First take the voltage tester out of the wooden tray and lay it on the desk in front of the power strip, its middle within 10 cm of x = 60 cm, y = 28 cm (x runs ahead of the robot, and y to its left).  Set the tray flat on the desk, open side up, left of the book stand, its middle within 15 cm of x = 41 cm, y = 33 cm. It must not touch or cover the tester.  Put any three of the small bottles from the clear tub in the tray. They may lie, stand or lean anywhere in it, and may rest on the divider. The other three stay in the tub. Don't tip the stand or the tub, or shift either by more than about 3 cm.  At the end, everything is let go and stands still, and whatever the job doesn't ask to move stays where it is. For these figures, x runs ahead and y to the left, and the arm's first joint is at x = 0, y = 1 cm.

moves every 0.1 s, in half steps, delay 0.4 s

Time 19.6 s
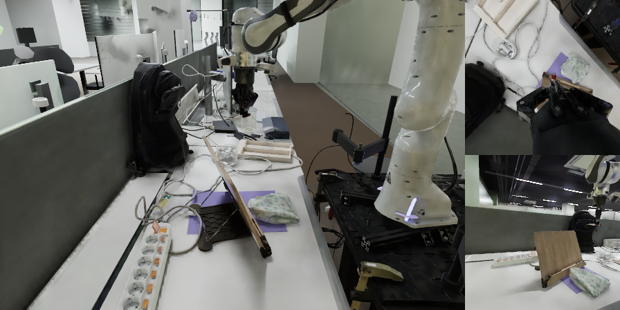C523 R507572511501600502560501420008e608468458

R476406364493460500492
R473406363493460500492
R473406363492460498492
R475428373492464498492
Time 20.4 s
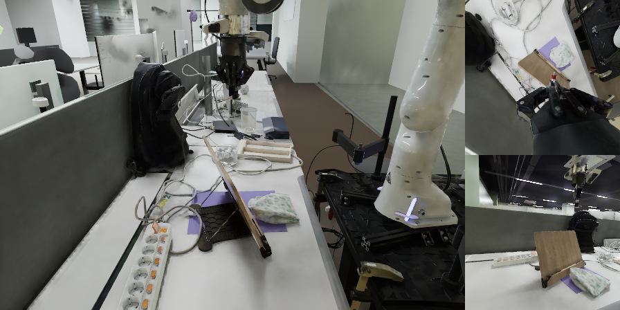C523 R498546472500600503584502445008e615465445

R481516421491476496492
R475528410493474495492
R478524423494478497492
R476530426495476499492
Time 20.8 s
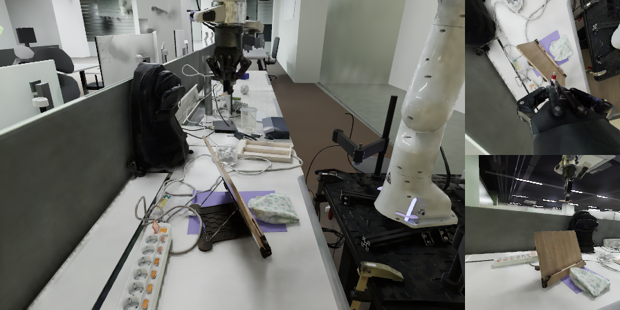C523 R494541458499600504589503455008e614465444

R473538430496476500492
R470546425496474500492
R476540440497478499492
R476546440497476499492
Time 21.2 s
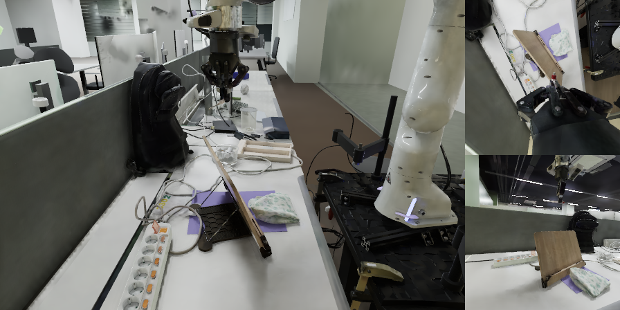C523 R492545445501600502593500464008e611466444

R476550440500476500492
R477556432500474500492
R481548444500478500492
R482552441497478499492
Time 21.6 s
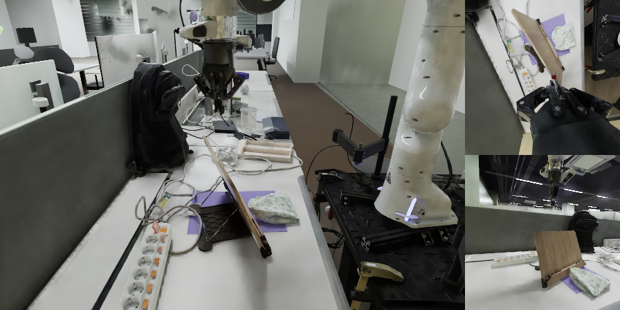C523 R489551437500600501596500471008e608467445

R482556441497476499492
R478564434497474499492
R482554446500478500492
R483556443500478500492
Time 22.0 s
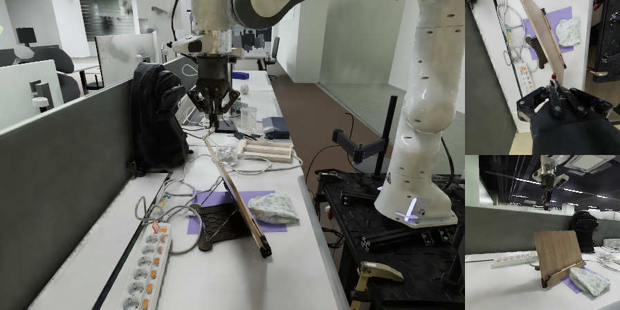C523 R486558428500600501598500480008e603468445

R481556439500478500492
R479562431497476499492
R480550442497480499492
R476552440497480499492
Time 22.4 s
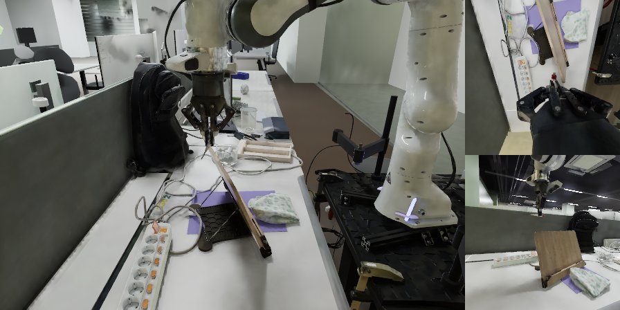C523 R484567419500600501600500490008e596471446

R474554439497478499492
R473560430499476498492
R476550440499480498492
R475554438497480499492
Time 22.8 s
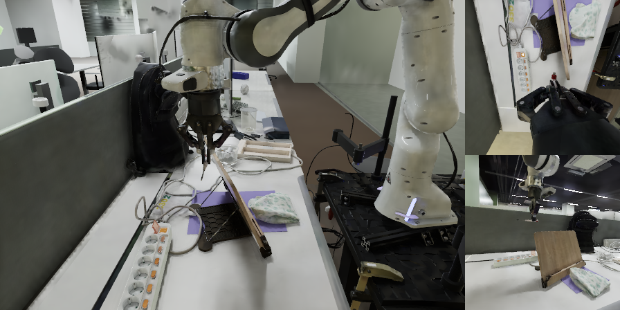C523 R482574411500600501600500499008e591473447

R474558436497480499492
R472564433498480501492
R477554441499482498492
R477560441499482498492
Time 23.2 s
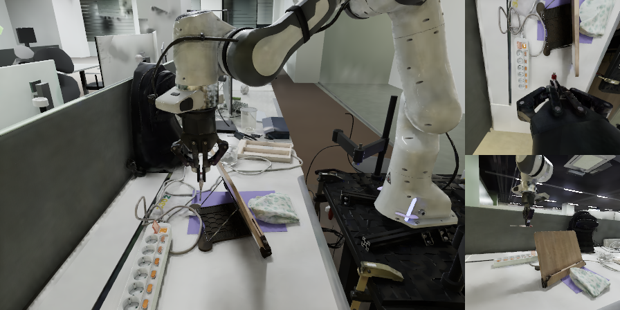C523 R480582403500600501600500509008e584477447

R475564445499482498492
R473574442500480500492
R477562453500482500492
R478568455500484500492
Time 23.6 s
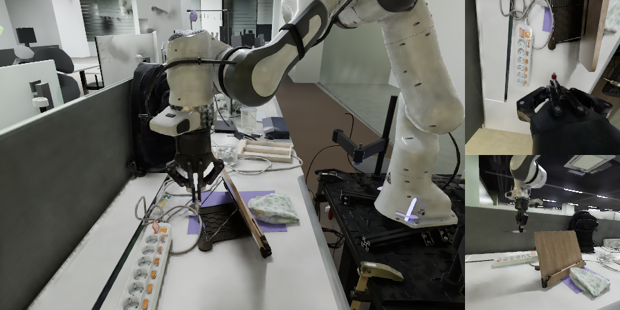C523 R478591395500600501598500517008e577482446

R478574458500486500492
R477582456500488500492
R479570464500490500492
R482576469500494500492
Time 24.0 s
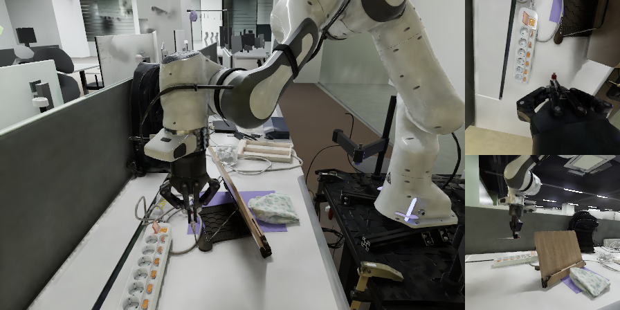C523 R476601387500600500597500526008e570489444

R483582475
R484592477
R486576480
R488580484
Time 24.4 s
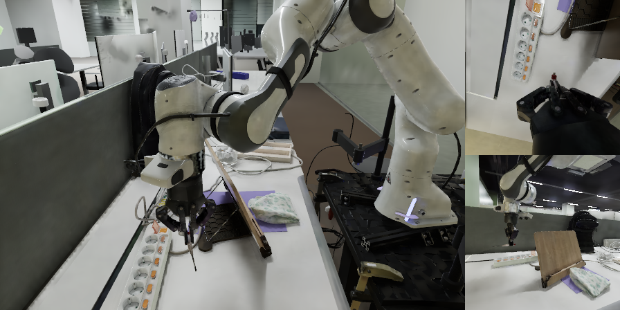C523 R474610382500600500596500530008e565495442

R488584488
R489588493
R492576493
R492570493
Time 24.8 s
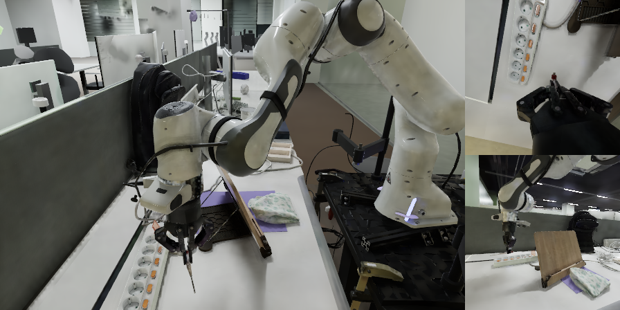C523 R473622380500600500595500530008e560502440

R492560493
R492554493
R493546495
R493540495
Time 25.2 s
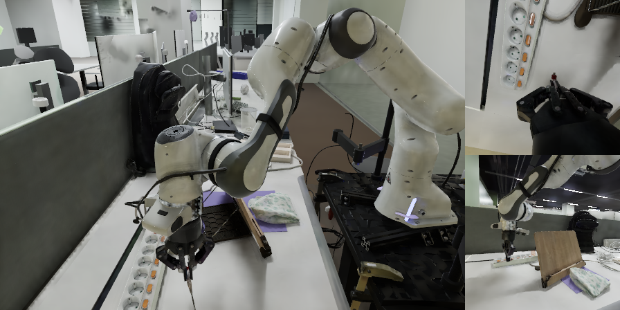C523 R473634379501600499595500530008e557508439

R493534495
R493528495
R494526497
R494526497
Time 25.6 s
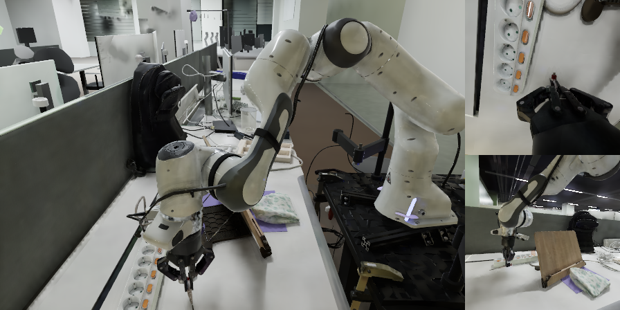C523 R473641379501600499595499530008e555513438

R494526497
R494522497
R494516497
R494510497
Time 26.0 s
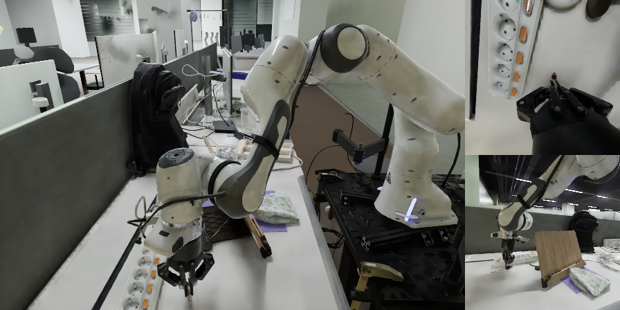C523 R473645379501600499595500530008e554515438

R494506497
R496506498
R498504497
R499504498
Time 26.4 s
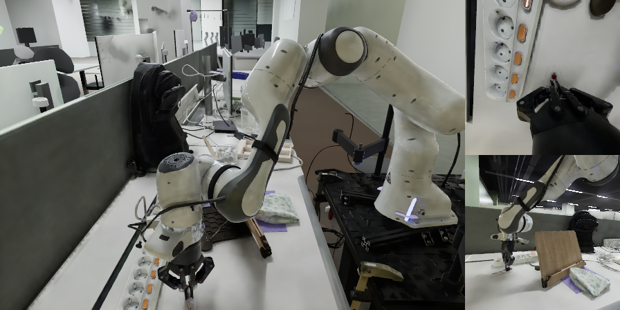C523 R472647379501600499595499530008e553517437

hold
hold
hold
hold
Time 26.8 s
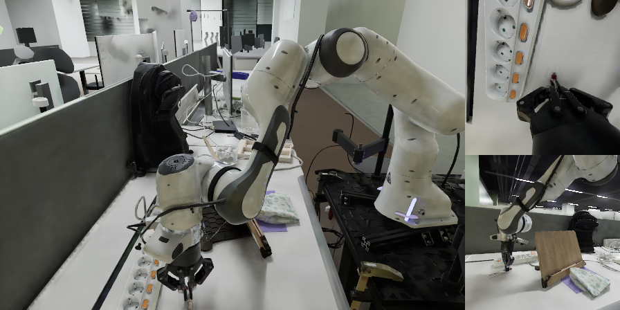C523 R472647379500600500595500531008e553517436

hold
hold
hold
R502496499500500500526
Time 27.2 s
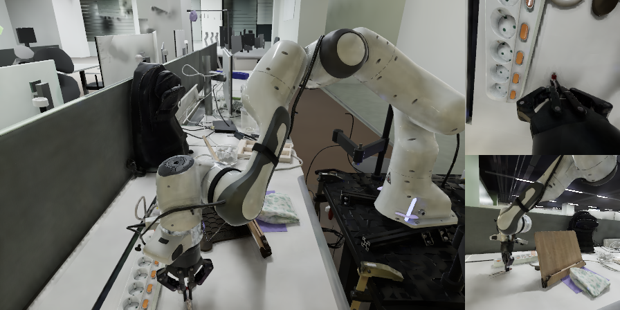C523 R472648379500600501595500531008e553517436

R502492499500500500526
R502448499500500500524
R502404499500502500515
R504358500499508498506
R513328506501516497500
